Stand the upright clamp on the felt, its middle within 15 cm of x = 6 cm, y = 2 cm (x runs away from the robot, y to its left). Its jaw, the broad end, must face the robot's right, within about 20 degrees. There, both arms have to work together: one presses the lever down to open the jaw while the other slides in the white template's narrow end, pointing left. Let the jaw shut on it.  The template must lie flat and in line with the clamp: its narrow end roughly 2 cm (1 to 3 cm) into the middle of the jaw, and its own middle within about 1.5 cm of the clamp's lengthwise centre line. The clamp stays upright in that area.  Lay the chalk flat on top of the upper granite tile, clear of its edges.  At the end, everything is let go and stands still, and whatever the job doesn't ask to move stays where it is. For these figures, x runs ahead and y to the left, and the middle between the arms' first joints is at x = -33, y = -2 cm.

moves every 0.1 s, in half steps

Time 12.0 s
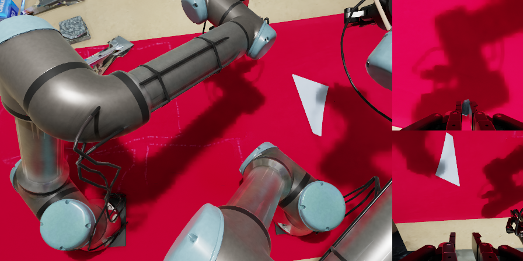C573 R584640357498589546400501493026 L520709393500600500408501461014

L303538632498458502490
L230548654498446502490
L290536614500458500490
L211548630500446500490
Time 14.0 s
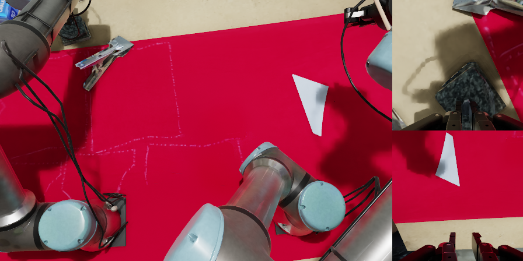C573 R584640357498589546400501493026 L382728426500600500472500404014

L488508496
L494506497
L496506498
L498504498
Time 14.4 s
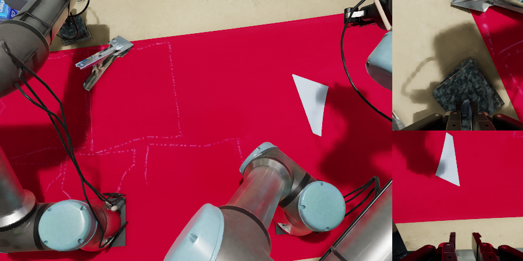C573 R584640357498589546400501493026 L380729426500600500472500404014

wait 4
L502502500
L504502501
L504504499
L504504499
L506506499
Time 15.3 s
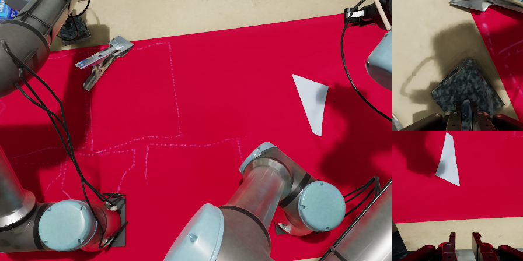C573 R584640357498589546400501493026 L380730425500600499472499404014

L504506499
L504506499
L504506499
L504506499
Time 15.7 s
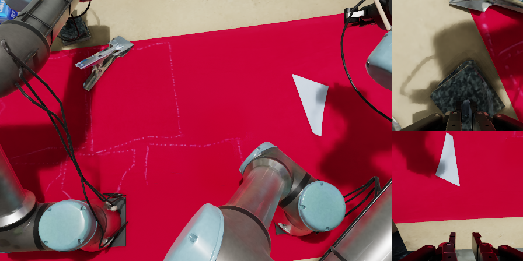C573 R584640357498589546400501493026 L381731425500600499472499404014

L504506499
L506506499
L504506499
L506506499
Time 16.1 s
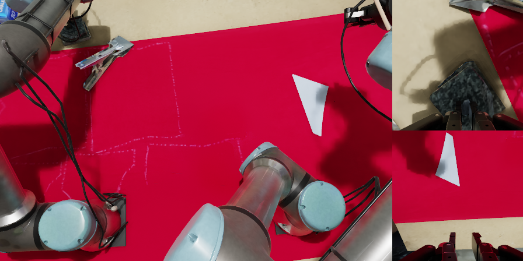C573 R584640357498589546400501493026 L381731425500600499472499404014

L506504499
L506504499
L506504499
L506504499
